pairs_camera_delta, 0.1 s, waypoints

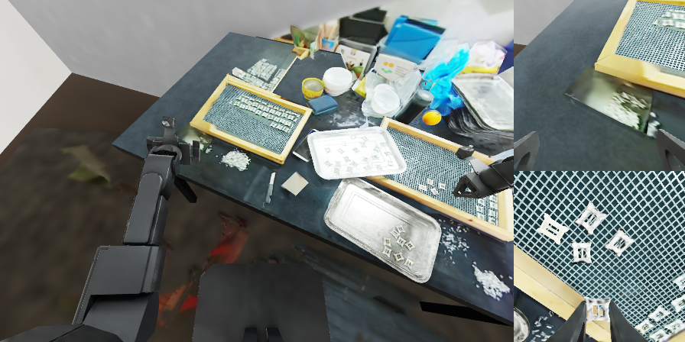R 615 65 589, 2 47 88, 96 -26 11, 19. L -250 -92 634, -8 -48 87, 99 7 13, 99. Base. Camera 603, 0 -49 -87

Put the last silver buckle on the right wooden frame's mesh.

R: position x=+16 y=+12 z=+27 rotation rx=-0.3 ry=+1.1 rz=+1.1 grip=-7 | L: position x=+0 y=+0 z=+1 rotation rx=-0.1 ry=-0.1 rz=+0.1 grip=-1 | base forward=+0 left=+0 turn_left=+0.1
